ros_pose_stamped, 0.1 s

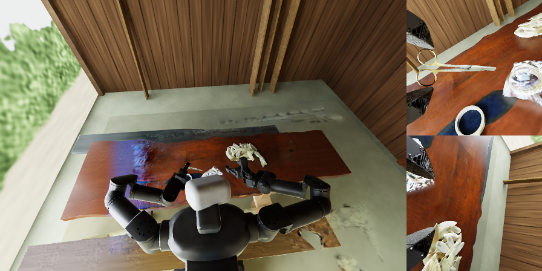R 481 -220 218, 80 25 -55, 29 -96 0, 79. L 470 113 225, 74 -18 -65, -48 54 -70, 63. Camera -124 19 1306, 63 -4 -78, -8 -100 -2
right_pose: {position: {x: 0.4805, y: -0.2196, z: 0.2180}, orientation: {x: -0.870, y: -0.128, z: -0.470, w: 0.072}}
right_gripper: {position: 0.0791}
left_pose: {position: {x: 0.4703, y: 0.1134, z: 0.2252}, orientation: {x: -0.400, y: 0.814, z: -0.268, w: 0.324}}
left_gripper: {position: 0.0633}

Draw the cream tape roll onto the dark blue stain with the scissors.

right_pose: {position: {x: 0.4805, y: -0.2196, z: 0.2179}, orientation: {x: -0.870, y: -0.129, z: -0.470, w: 0.072}}
right_gripper: {position: 0.0799}
left_pose: {position: {x: 0.4693, y: 0.1103, z: 0.2272}, orientation: {x: -0.576, y: 0.699, z: -0.340, w: 0.253}}
left_gripper: {position: 0.0228}
